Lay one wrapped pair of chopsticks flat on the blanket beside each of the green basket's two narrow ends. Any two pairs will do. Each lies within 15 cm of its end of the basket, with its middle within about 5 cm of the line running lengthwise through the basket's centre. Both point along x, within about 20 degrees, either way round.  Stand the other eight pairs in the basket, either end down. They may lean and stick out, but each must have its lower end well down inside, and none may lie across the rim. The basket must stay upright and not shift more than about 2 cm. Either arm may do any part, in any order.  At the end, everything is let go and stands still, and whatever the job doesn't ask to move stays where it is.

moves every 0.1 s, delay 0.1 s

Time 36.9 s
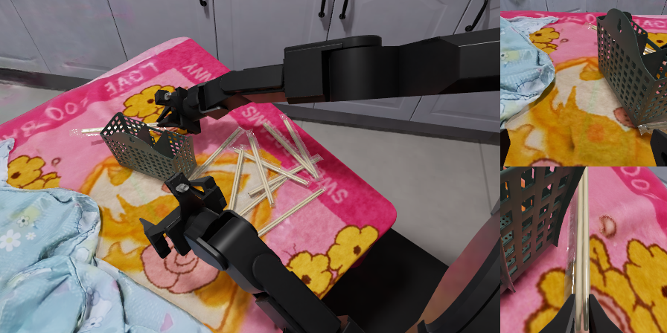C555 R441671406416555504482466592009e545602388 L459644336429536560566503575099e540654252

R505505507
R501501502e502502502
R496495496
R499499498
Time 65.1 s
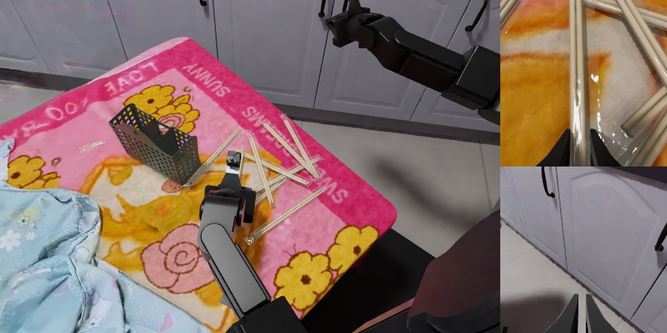C555 R547643470450536579584500554005e639633401 L489679360509576565599501486012e509646256

L495504498498499500495
L495504498499499500495
L494504498499499500495
L494494494498499500506
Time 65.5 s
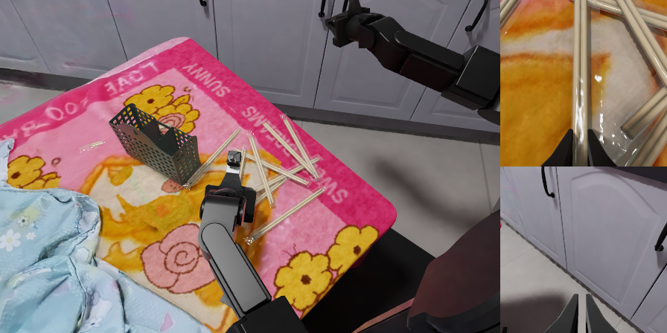C555 R547643470450536579584500554005e639633401 L489679361509576565599501486009e509646256

L493483489
L492467484
L491453483503499502500
L488466485502499504500
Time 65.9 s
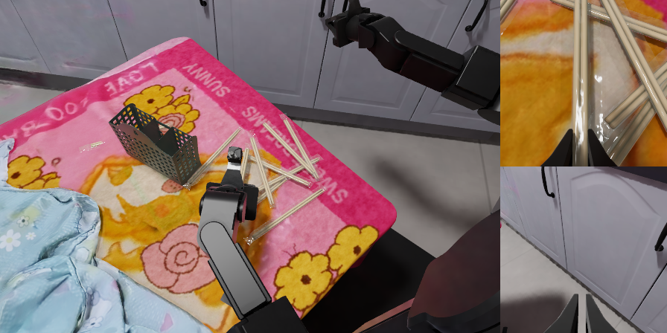C555 R547643470450536579584500554005e639633401 L491673358512577562599497485009e509646256

L489484491502499504500
L494496496
L494498496
L494498496
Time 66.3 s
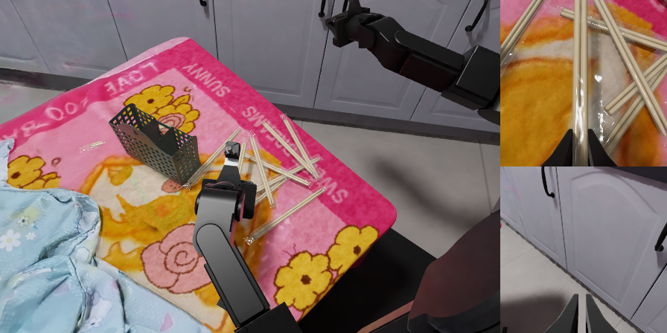C555 R547643470450536579584500554005e639633401 L490667356510576564599499485009e508645253

L494498496
L494498496
L496498497
L498498498
